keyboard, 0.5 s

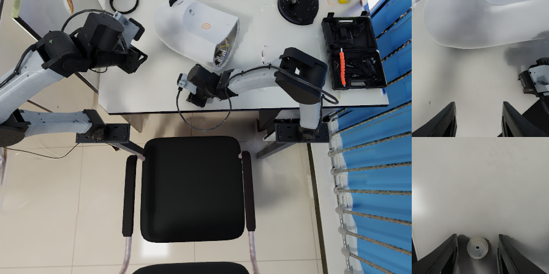R -66 865 366, -56 81 18, 30 0 95, 41. L -210 618 402, 36 76 54, 82 2 -58, 44. Camera 879, 0 98 22, 100 0 0

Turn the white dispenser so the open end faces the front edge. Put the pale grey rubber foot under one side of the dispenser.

R> d97 r56 s7 i25 q8 j4 L> d46 f85 s23 k1 e10 x1
